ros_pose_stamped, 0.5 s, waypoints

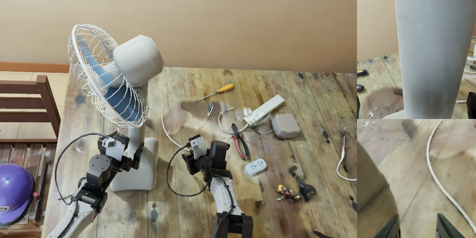R 539 -226 116, 69 39 -61, 48 -88 -3, 34. L 513 3 270, 88 -47 -11, -47 -88 3, 97. Camera -4 -3 1152, 56 -16 -81, -8 -99 13
right_pose: {position: {x: 0.5394, y: -0.2262, z: 0.1157}, orientation: {x: -0.872, y: -0.215, z: -0.423, w: 0.121}}
right_gripper: {position: 0.0342}
left_pose: {position: {x: 0.5131, y: 0.0033, z: 0.2699}, orientation: {x: 0.724, y: -0.169, z: 0.646, w: 0.172}}
left_gripper: {position: 0.0970}

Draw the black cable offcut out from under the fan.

right_pose: {position: {x: 0.5117, y: -0.2085, z: 0.1891}, orientation: {x: -0.814, y: -0.212, z: -0.522, w: 0.141}}
right_gripper: {position: 0.0351}
left_pose: {position: {x: 0.4463, y: 0.0383, z: 0.2841}, orientation: {x: 0.706, y: -0.208, z: 0.648, w: 0.193}}
left_gripper: {position: 0.0575}
